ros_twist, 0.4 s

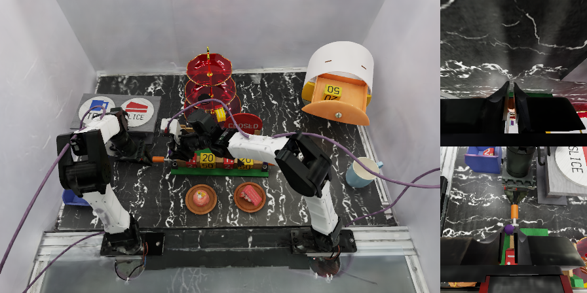R 273 183 118, 6 90 -43, 100 -5 3, 16. L 292 290 20, -5 -12 -99, 100 -5 -4, 5. Camera -189 3 940, 51 1 -86, -1 -100 -2

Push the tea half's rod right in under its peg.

right_twist: {linear: {x: 0.000, y: 0.001, z: 0.003}, angular: {x: 0.00, y: 0.00, z: 0.00}}
right_gripper: {position: 0.000}
left_twist: {linear: {x: 0.000, y: 0.000, z: 0.000}, angular: {x: 0.00, y: 0.00, z: 0.00}}
left_gripper: {position: 0.004}
